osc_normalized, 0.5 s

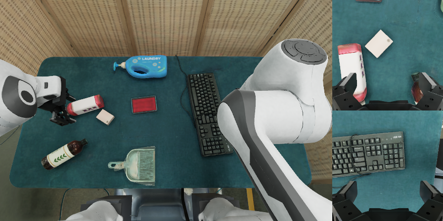R 324 -252 300, -3 0 -100, -100 -1 3, 85. L 411 336 208, 5 -22 -97, -98 -18 -1, 85. Camera 142 -23 861, 37 -1 -93, -2 -100 0

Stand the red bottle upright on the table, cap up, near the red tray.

[0.000, 0.000, 0.000, 0.000, 0.000, 0.000, -1.00, 0.211, 0.206, -0.237, -0.148, -0.040, 0.096, -1.00]
